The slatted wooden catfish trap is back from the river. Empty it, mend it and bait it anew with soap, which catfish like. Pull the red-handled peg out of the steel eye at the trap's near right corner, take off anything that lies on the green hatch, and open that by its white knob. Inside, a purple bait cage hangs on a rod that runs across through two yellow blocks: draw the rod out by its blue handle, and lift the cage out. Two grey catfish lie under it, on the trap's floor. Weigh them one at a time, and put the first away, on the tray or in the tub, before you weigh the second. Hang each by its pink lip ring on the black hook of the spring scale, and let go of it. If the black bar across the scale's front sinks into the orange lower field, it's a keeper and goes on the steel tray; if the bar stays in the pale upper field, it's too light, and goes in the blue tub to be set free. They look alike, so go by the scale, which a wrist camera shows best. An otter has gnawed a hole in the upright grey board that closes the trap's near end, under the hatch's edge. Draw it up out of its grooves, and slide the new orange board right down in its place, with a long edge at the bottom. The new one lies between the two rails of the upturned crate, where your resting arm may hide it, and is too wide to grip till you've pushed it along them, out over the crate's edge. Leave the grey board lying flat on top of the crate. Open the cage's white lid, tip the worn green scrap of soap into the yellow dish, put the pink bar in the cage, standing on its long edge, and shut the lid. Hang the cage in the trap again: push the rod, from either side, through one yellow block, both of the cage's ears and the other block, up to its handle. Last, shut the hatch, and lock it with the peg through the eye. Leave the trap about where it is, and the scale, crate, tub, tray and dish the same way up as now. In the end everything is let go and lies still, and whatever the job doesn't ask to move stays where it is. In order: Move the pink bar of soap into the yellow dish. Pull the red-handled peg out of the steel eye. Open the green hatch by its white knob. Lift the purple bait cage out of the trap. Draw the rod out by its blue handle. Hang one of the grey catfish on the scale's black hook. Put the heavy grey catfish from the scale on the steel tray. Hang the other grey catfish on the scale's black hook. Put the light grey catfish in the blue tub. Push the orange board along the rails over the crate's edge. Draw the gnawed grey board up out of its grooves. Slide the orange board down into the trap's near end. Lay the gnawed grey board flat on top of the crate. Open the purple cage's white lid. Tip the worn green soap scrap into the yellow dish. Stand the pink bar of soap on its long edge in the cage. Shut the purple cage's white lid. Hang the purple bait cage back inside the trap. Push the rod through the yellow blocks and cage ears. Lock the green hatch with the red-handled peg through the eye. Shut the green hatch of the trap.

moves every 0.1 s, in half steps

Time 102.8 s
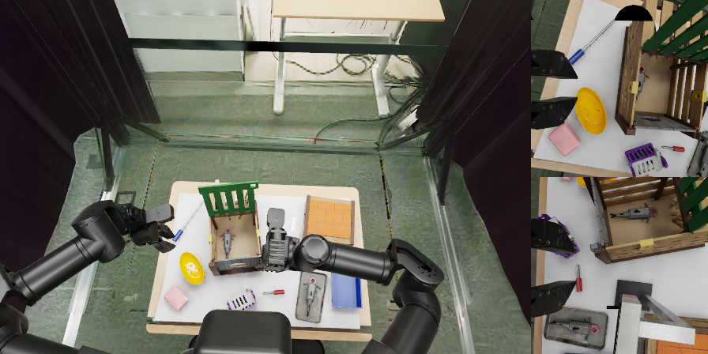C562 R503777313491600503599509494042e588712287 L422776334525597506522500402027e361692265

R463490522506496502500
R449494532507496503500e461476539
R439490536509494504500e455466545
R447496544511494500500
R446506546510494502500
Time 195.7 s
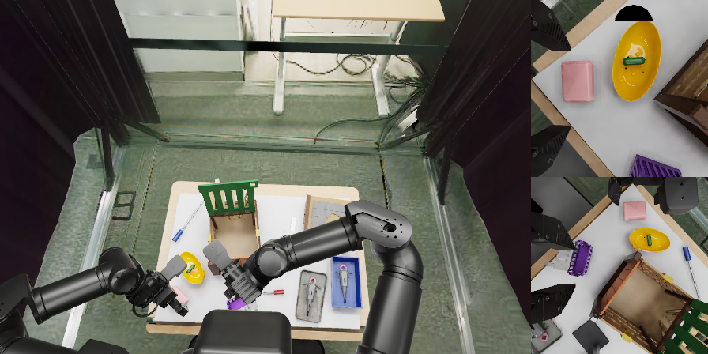C562 R481765298488598513574500568052e566678305 L422808295502600501572499431102e360698262

L486502509495496507500
L491502507
L498500506
hold
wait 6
L499530504
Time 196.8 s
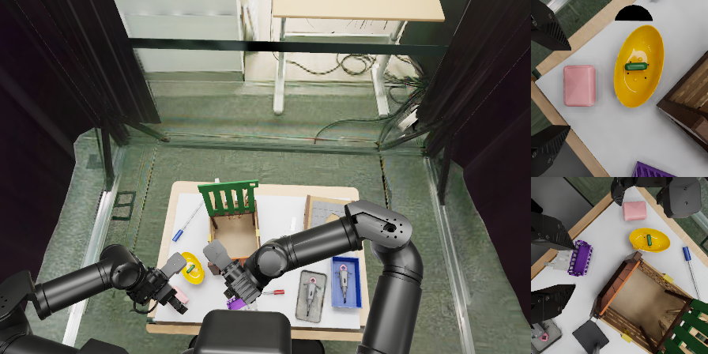C562 R481765298488598513574500568052e566678305 L420809296500600501573501432102e361699264

L497560507
L498552495
L497540490
L499540497
L500542494
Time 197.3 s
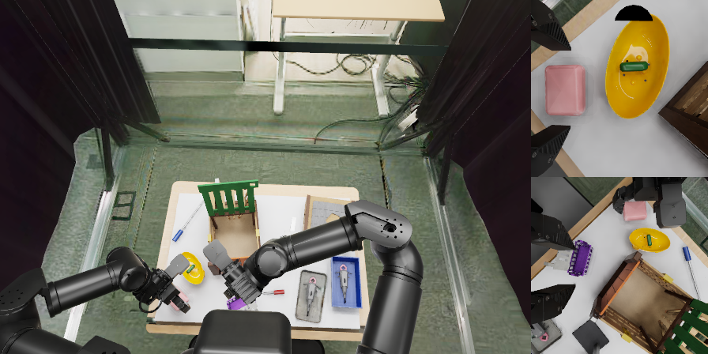C562 R481765298488598513574500568052e566678305 L420820298500600501573501432102e364703267

L498538493
L498522493498500499460
L498510493498500499460
L501504496500500500460
L500502496500500500460
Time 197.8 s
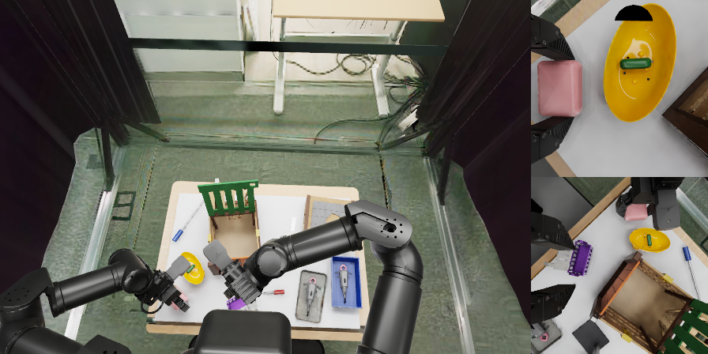C562 R481765298488598513574500568052e566678305 L420824297500600500573500432079e365705268

L500502496500500500460
L500502496500500500460
L500502496500500500460
L503472497503500497490
L508444497505500493490
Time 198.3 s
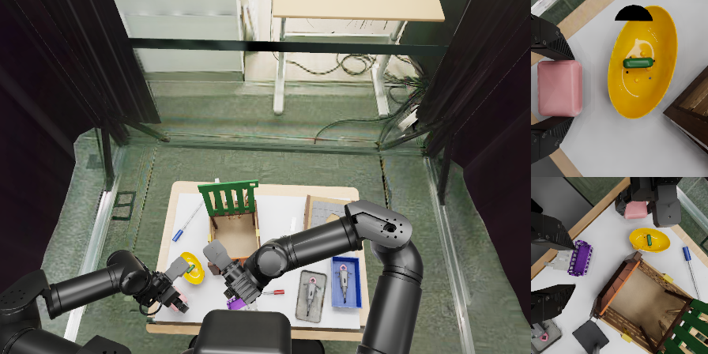C562 R481765298488598513574500568052e566678305 L420821296501600501573500432079e363703265

L510444502505500493490
L519456507515502484490
L528460505524502477490
L530458494525502473490
L535460488523502473490
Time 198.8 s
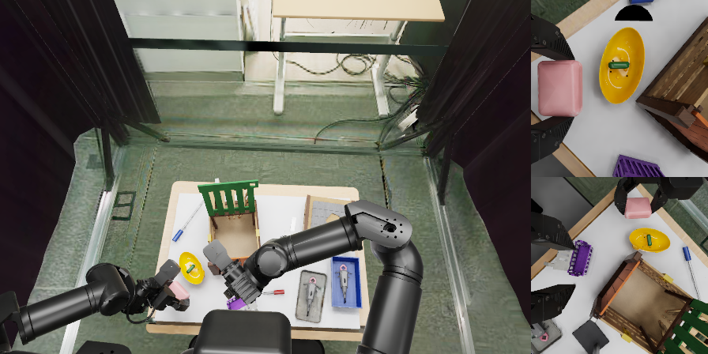C562 R481765298488598513574500568052e566678305 L425810299516597517573500431079e357695253

L531460491523502473490
L534462490523502473490
L530464490523502474490
L530464488521502474490
L531466491523502473490
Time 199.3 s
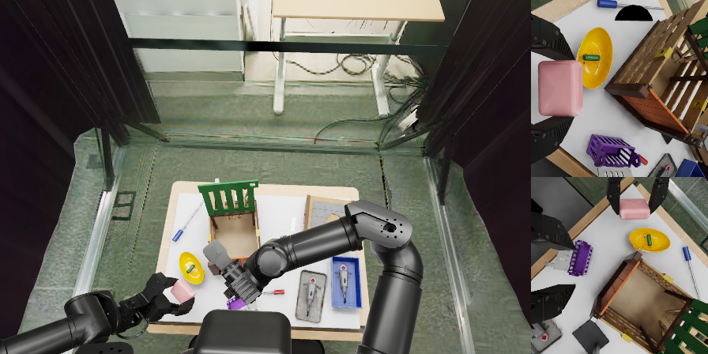C562 R481765298488598513574500568052e566678305 L434798300541581541571500429079e355687238

L531470491523502473490
L530476488521500474490
L531478493523500474490
L535482492523502474490
L535484492523502474490
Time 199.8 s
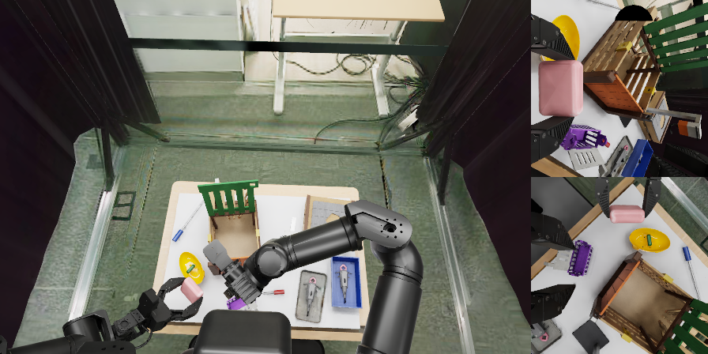C562 R481765298488598513574500568052e565678305 L443789300559556557570499428079e356692240

R479502498497500497500 L539488494523502474490
R460504497492500493500 L542490492523502474490
R448504495492500493500 L543492493523502474490
R449504498492500493500 L543496493523504474490
R469502497495500496500 L524502492512504485490
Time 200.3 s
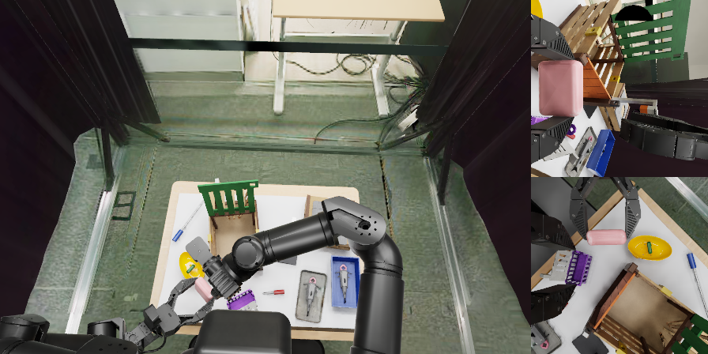C562 R472766297494600507574500567052e554678307 L454785300570529566569499427079e360708252

R473502498497500497500e467518502 L521502495511502489490e519546507
R472504495494500493500e461524502 L526494499517500485490e525556508
R467504491493500495500 L530494499515500482490
R480502497 L515500499508502490490
R484502496496500499500 L513498499507502494490
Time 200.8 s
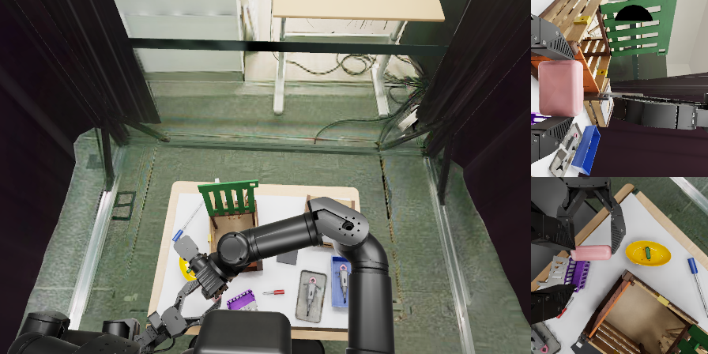C562 R466767297497600504574500567052e546681308 L459785300573514567568499427079e366719255

R484502496 L513496499509500493490
R482502497497498497500 L518496498508500490490
R484502496 L513498499507502492490
R484502498497500497500e482518497 L513496499507502492490
R486502497e484522498 L513496501507500492490
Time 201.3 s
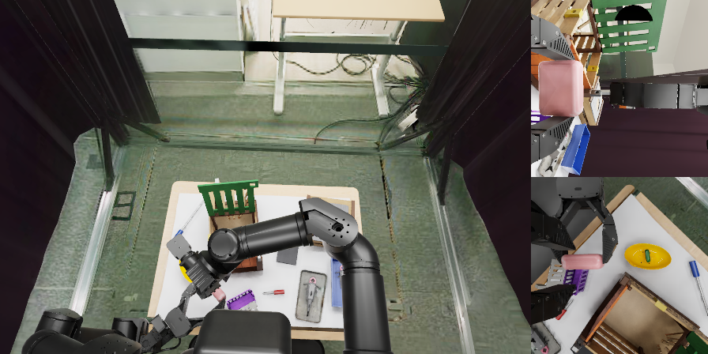C562 R462767297500600501574499567052e541682307 L463784299574503568568500426079e370726257

R486502492 L511496500507500494490
R493500495 L504498500
hold
hold
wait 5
R500526500
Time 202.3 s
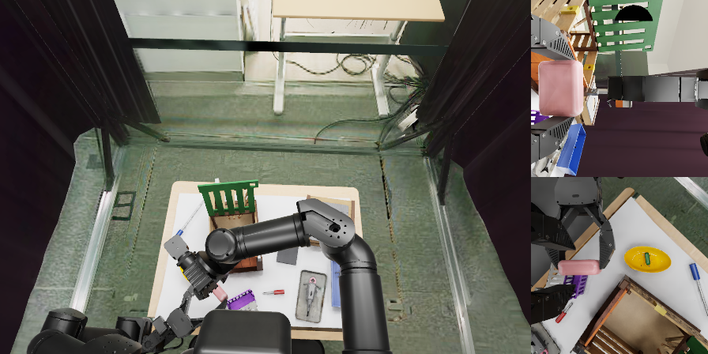C562 R460768297500600501574500568052e539685307 L464783299574500568568500426079e372728257

R497552501
R501556498
R503546497496500499500
R503538499e500538496
R503536499e500538494
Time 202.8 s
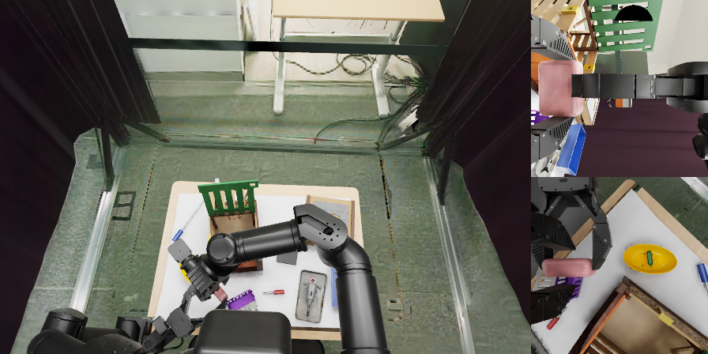C562 R460779297500600500574500568052e538691306 L464783299574500568568500426079e372728257

R500520496500500500460
R500506500500500500460
R501500503500500500460
R498500499500500500471
R498500499500500500471
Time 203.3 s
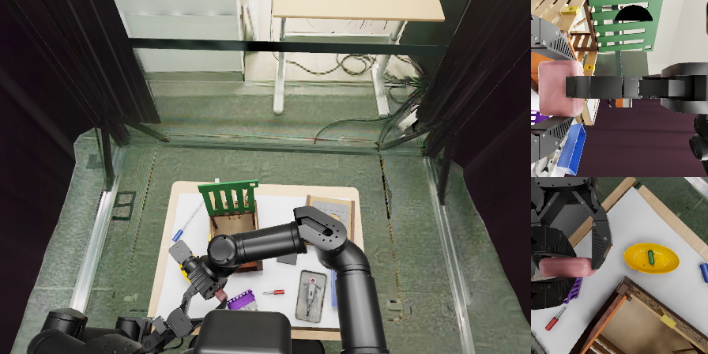C562 R461781297501600500574500568030e538694306 L464783299574500568568500426079e372728257

R498500499499500502471
hold
hold
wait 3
L502500501500500500523
L502500501500500500523
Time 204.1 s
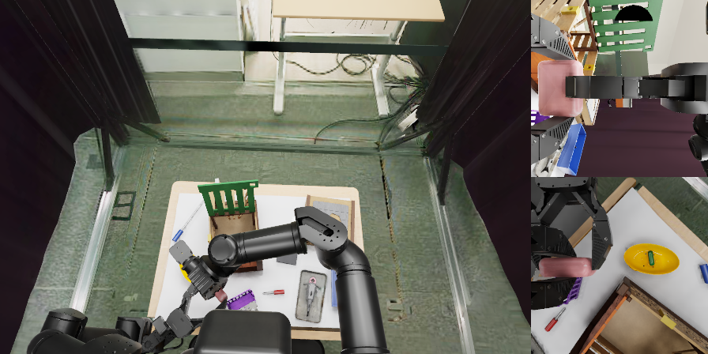C562 R460781296500600499573500568030e539695306 L464783299574500568568500426086e372728257

L500500500500500500520
L497502501500500500509
hold
L498504499
L498504499
L497504501
L475504482
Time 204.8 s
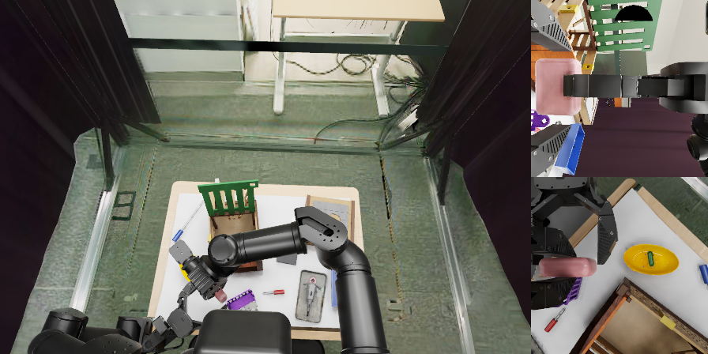C562 R460781296500600499573501568030e539695306 L465783299574499568568500426101e372728257

L451504462
L440510455
L444510485493498508493
L444510511487496512493
R512502496500484500490 L447508533484494513485
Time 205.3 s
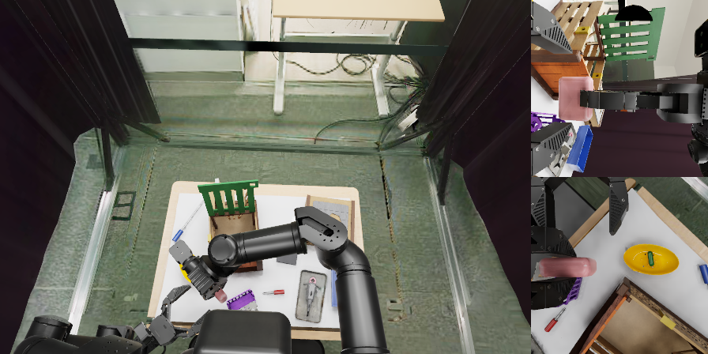C562 R460781296500600499573501568030e539695306 L452783295573505568568499427097e367723253

R522504493500466500490 L455508545483494515488
R527504496501462498490 L456506552483494515483
R527502497501462498490 L457504550483494515488
R527502497500462500490e509512499 L457504550483494515484
R527502497500462500490e510520497 L456502552484492513489
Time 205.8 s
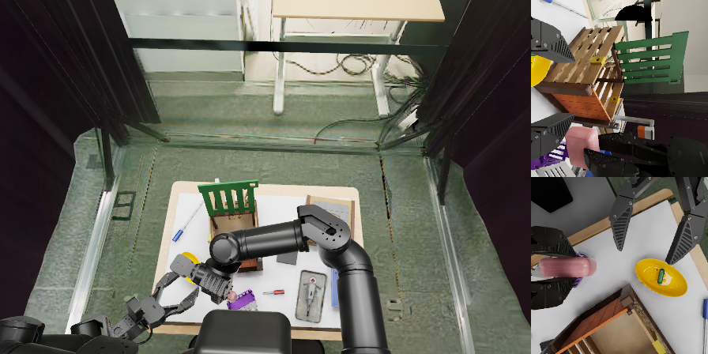C562 R467781295501600500546499589030e540693306 L440786307567526569572497431075e360708251

R523504492497464501490 L456502552484492513484
R521502491499462502490 L456502552484494513488
R524502492500462500490 L455500555486494514483
R523502490498462499490 L456500558486494514488
R523502492499462502490 L458508559483492515484
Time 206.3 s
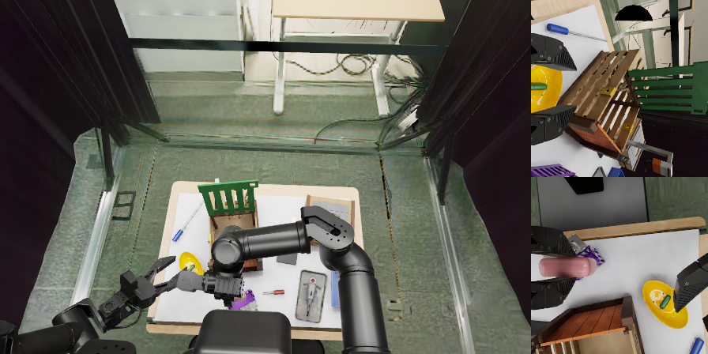C562 R474783294501600500512500599030e541696306 L429788320559545567577495436052e356696245

R521500491499464502490 L460516559483492517489
R512500492497478501490e506488502 L475508537492496510493
R505502493497480501490e500484504 L477514538492496510500
R513504505503474499490 L468538543482494514500
R512504496500476500490 L472530551486494514500
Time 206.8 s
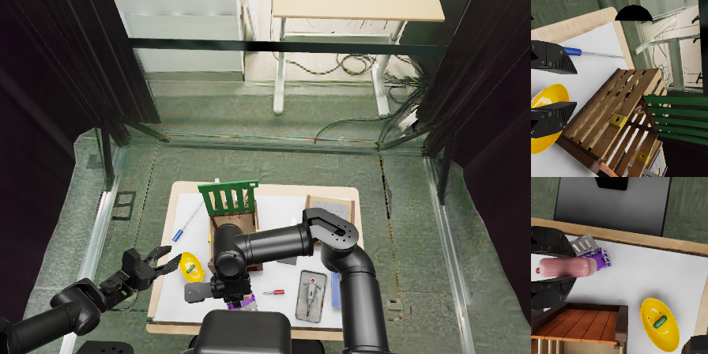C562 R478784293501600501484499599030e543697306 L421795332548562562581496441042e356694246

R504506491497478501490 L474532550488494515500
R502510494500476500490e505482504 L470544549483492515500
R504510500502476501490e504472506 L470542550484492513500
R506506500500482500490 L477528536490496509500
R506506500501486498490 L480524529492496510500
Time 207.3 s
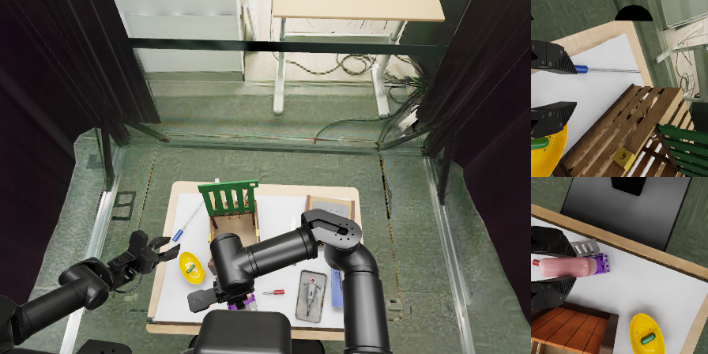C562 R478786292500600500466500594030e544695306 L416804342538574555584498445042e358698254

R504508501501488498490 L479526526492494510500
R503508499501488498490e493446508 L484522526493496508500
R504504501501490498490e491440507 L481520521493496506500
R510502508503492497490 L485514518494496504500
R507504505503494499490 L486512514496498505500
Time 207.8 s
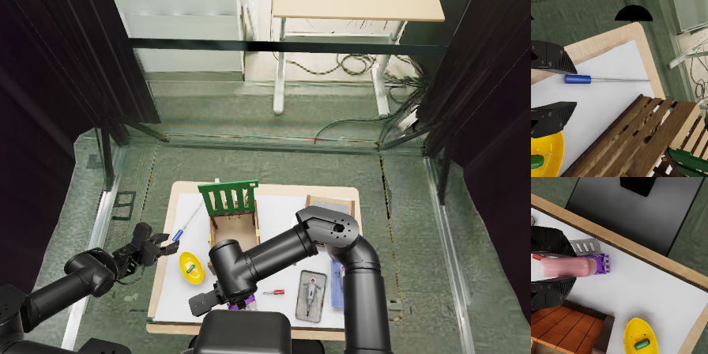C562 R478788292500600500458500591030e543686307 L413809347533579552585499448042e360700259

R503504499500494500490 L489510513496498505500
R502504501500494500490e496476500 L487512510496498505500
R504504501498494499490e496474500 L489510513497498503500e505514504
R506502502501494498490 L487512512496498505500e505514504
R504502501 L490510505
